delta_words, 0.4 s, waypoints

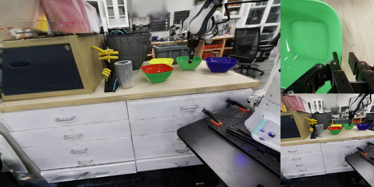R 364 217 877, 9 95 28, -29 30 -91, 24. Camera 308, -4 47 88, 100 8 0

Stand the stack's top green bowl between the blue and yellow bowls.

R left 2 up 15 near 2 tipaway 0 close 1
